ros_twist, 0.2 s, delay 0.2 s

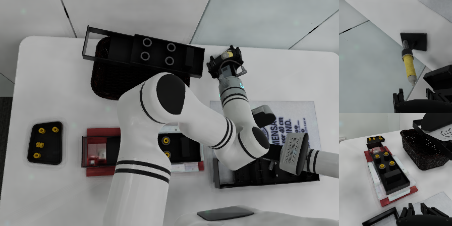R 215 -100 109, 27 65 -71, 92 -39 0, 15. L 454 -42 217, 82 -13 -55, -27 77 -58, 49. Camera 148 208 858, 22 -14 -97, -4 -99 14

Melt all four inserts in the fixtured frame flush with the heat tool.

right_twist: {linear: {x: 0.000, y: 0.000, z: 0.000}, angular: {x: 0.00, y: 0.00, z: 0.00}}
right_gripper: {position: 0.016}
left_twist: {linear: {x: 0.050, y: -0.058, z: -0.107}, angular: {x: -0.03, y: 0.02, z: 0.00}}
left_gripper: {position: 0.050}
